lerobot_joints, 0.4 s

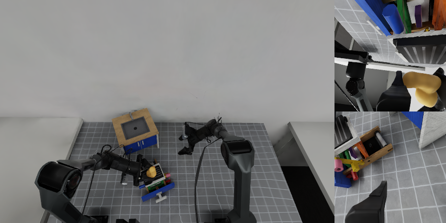R joints 7 129 -83 54 63 -106, 386 -97 92, -12 70 -71, 97 -8 -24, 98. L joints -17 101 -35 -82 53 -45, 215 49 141, -3 -83 -55, 100 0 -5, 48. Camera -78 -27 965, 63 1 -78, 1 -100 0
{"right_j1.pos": 6.7, "right_j2.pos": 128.6, "right_j3.pos": -82.8, "right_j4.pos": 54.0, "right_j5.pos": 62.6, "right_j6.pos": -106.0, "right_grip.pos": 99, "left_j1.pos": -17.1, "left_j2.pos": 100.9, "left_j3.pos": -35.4, "left_j4.pos": -81.7, "left_j5.pos": 53.2, "left_j6.pos": -45.0, "left_grip.pos": 48}

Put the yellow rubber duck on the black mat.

{"right_j1.pos": 6.7, "right_j2.pos": 128.6, "right_j3.pos": -82.8, "right_j4.pos": 54.0, "right_j5.pos": 62.6, "right_j6.pos": -106.0, "right_grip.pos": 100, "left_j1.pos": -17.0, "left_j2.pos": 101.6, "left_j3.pos": -35.4, "left_j4.pos": -82.3, "left_j5.pos": 52.9, "left_j6.pos": -44.0, "left_grip.pos": 42}
